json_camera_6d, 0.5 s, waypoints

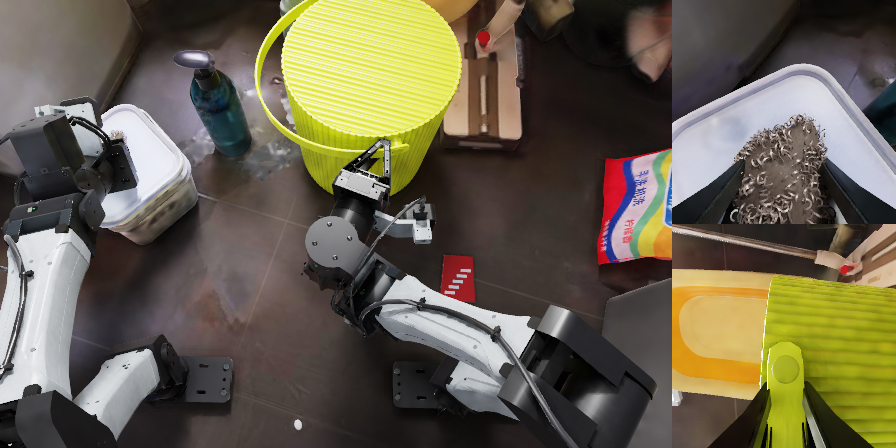R 63 -96 651, 40 -87 29, 7 35 93, 21. L -351 -107 742, -17 -44 88, 97 -23 8, 46. Camera 835, 0 -33 -94
{"right": {"position": [0.063, -0.096, 0.651], "rotation": [0.912, 0.357, -0.204, 0.072, 0.351, 0.934], "gripper": 0.021}, "left": {"position": [-0.351, -0.107, 0.742], "rotation": [-0.169, -0.865, -0.472, 0.970, -0.231, 0.076], "gripper": 0.046}}

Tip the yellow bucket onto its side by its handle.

{"right": {"position": [0.088, -0.090, 0.610], "rotation": [0.891, 0.148, -0.430, 0.278, 0.570, 0.773], "gripper": 0.000}, "left": {"position": [-0.350, -0.107, 0.733], "rotation": [-0.174, -0.873, -0.456, 0.970, -0.232, 0.074], "gripper": 0.086}}
